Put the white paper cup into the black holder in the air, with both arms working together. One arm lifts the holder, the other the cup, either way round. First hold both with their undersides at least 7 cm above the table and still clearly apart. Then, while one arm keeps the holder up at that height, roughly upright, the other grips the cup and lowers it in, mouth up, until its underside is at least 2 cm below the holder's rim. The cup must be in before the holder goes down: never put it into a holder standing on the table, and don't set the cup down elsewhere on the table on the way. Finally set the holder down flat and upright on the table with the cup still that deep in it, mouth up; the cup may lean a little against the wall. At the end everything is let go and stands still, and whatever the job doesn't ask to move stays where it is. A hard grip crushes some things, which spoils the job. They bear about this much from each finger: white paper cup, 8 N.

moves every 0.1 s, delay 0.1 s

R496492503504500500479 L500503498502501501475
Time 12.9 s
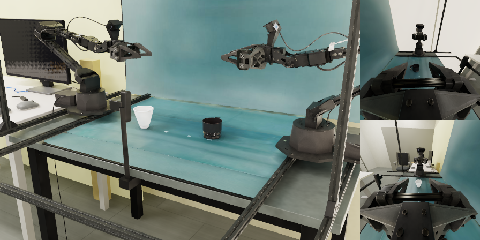C519 R539548559414497551551497586068 L469554604586505450450498414067

R492484506508500500479 L500506496503501502475
R485472510513499500488 L500510494506502504486
R480462512517498501500 L500512491507503505500
R482467509515497501500 L500508493505503504500
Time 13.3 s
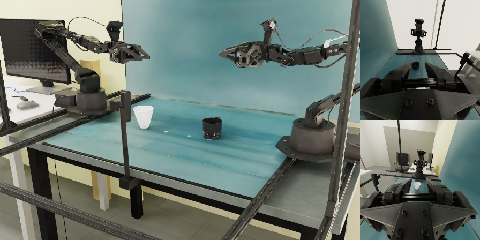C519 R536544561414494550550488586047 L469557603585511448448501415043

R479467508515496501500 L500506492505503504500
R474466508518494500500 L500506492507504504500
R480473506513495500500 L500504493505503503500
R479476506513493499500 L500504493505503503500
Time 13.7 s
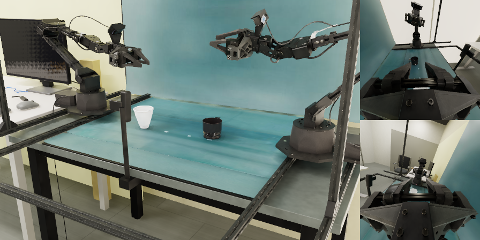C519 R528536564411487543545471584047 L468563600582521447445505417042

R473476505516491498500 L500507492507503504500
R469480507517489496500 L499509491508504506500
R468485506517487495500 L498509491509505505500
R470493506515486493500 L498510492509505505500
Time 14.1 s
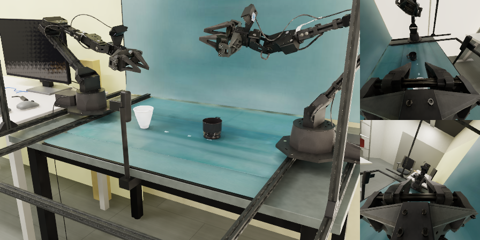C519 R518532567406486530533454583047 L467568598578531446441508420042

R472499505514485492500 L498510492509505505500
R476506505511484491500 L497509493509504505500
R479511506510484490500 L497509494509504505500
R484517508508484489500 L497509494509505504500
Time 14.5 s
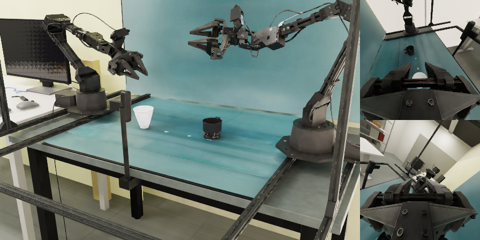C519 R508536569401495509511440579047 L466574596572544446436513425042

R487521508507484488500 L497509494509505504500
R492525509505485487500 L496508495508504505500
R496527510504486486500 L496508496508504505500
R501529511503486486500 L496507496509504504500
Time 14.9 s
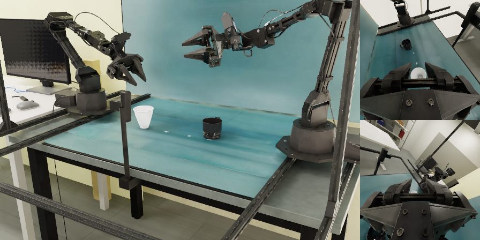C519 R504547572401512490484436575047 L464580595565555449431517430042

R504530511502487486500 L496506497509504504500
R504517508501492491500 L498502497506503502500
R506516508501493491500 L499502498505503502500
R509519510500492490500 L498503498506503502500
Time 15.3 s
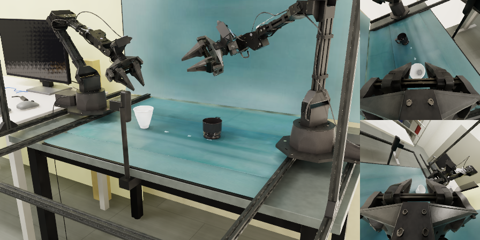C519 R505560575407529475462440571047 L462584595560564452426520435042

R508516509500493491500 L498502497505503502500
R512517511500494491500 L498501497505503502500
R513520511499493489500 L498502498506503503500
R513517510499494490500 L498501499505503502500
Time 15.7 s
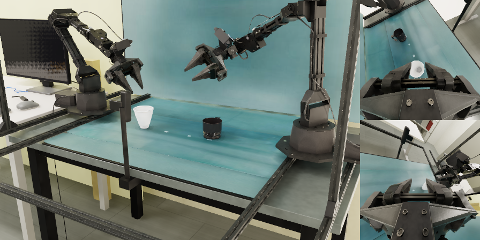C519 R509570577415541466447448567047 L460587595555571456423522440042

R515517511499494490500 L498501499505503502500
R518519511499494489500 L497502499506503502500
R516516511499495490500 L498501498505503502500
R519516512498495490500 L497500498505504502500
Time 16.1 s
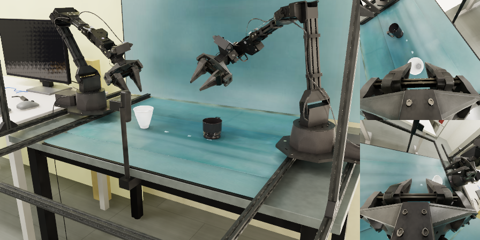C519 R515580581426552457435459564047 L458590596550577460420523445042

R521517512498494488500 L498500499506503502500
R520514511499495489500 L498501499505503502500
R522515511499496489500 L497501499505503502500
R524516512498496488500 L497501501506503502500
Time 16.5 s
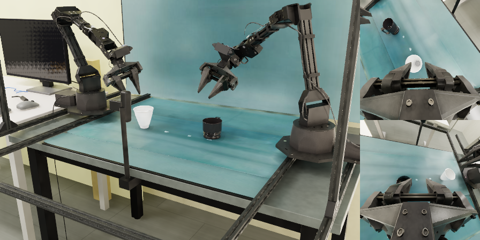C519 R523589584438560449425473560047 L456593596545582465417524450042

R523513511498496489500 L498500500506503502500
R522510511499497490500 L498499500505503502500
R520508510499497491500 L499499500504502501500
R517506509499498492500 L499499499504502501500
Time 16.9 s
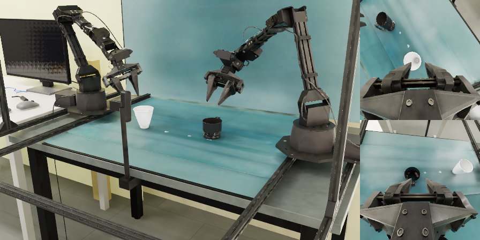C519 R532598587451566443418488557047 L455595598541586470415525454042

R514503508500498494500 L500497499503502500500
R511500507501498496500 L500496499502502500500
R508498506501499497500 L501496498
R507496506501500497500 L501496498501501500500
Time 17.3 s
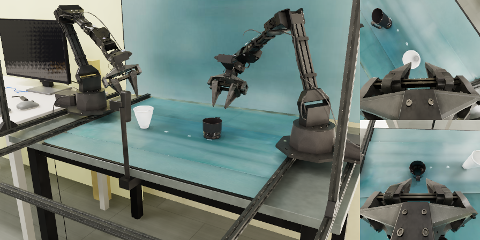C519 R538602588459568439416497554047 L454596598539588473413525458042

R505495505 L501496498
R504495505501500499500 L501496498501501500500
R504496505501499498500 L502495497
R505496505 L502495498501501499500
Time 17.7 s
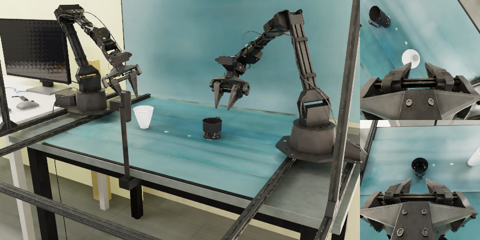C519 R540604589462569438416501553047 L453597599538589475413525459042

R502493505 L502495497
R500491504 L502495497
R498491504 L501496498
R498491503 L501497499
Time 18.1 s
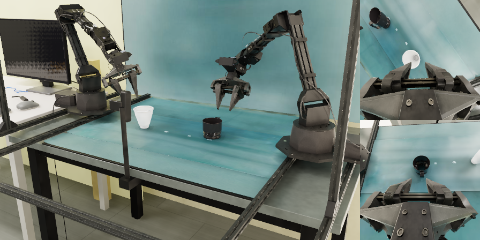C519 R542605590464569437415504553047 L453597598538589475412526460042

R498490503 L500498500
R498490503
R498491503
R498491502
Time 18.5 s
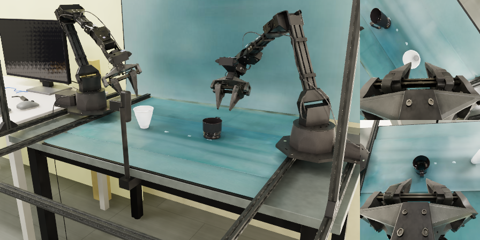C519 R542604590464569437415504553047 L453596598538589475412526460042

R499493502
R499497501
hold
hold
